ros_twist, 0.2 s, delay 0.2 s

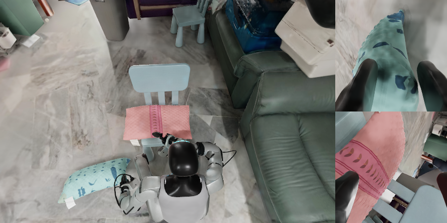R 273 105 476, 49 69 -53, 14 54 83, 78. L 131 348 164, 78 17 -61, -54 -33 -78, 36. Camera -152 49 1418, 53 0 -85, -4 -100 -3

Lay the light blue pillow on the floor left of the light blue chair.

right_twist: {linear: {x: 0.000, y: 0.000, z: 0.000}, angular: {x: 0.00, y: 0.00, z: 0.00}}
right_gripper: {position: 0.078}
left_twist: {linear: {x: -0.003, y: -0.001, z: -0.002}, angular: {x: -0.03, y: 0.01, z: 0.00}}
left_gripper: {position: 0.078}
